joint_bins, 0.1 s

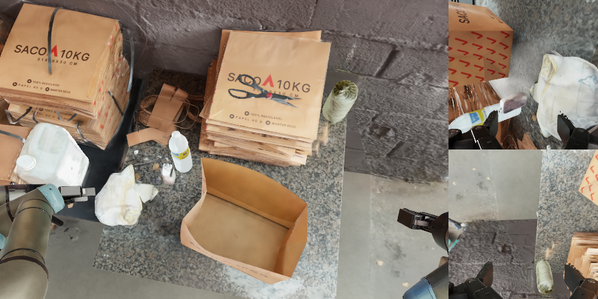R joints 45 -126 110 -95 -72 -41, 372 -369 423, 45 1 -89, 0 100 1, 87. L joints 129 -81 126 -116 -146 34, 351 478 144, 37 -76 -54, -8 55 -83, 72. Camera 92 22 1254, 39 7 -92, 18 -98 0

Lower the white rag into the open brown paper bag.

128 128 128 128 128 128 254 136 146 120 150 124 150 210
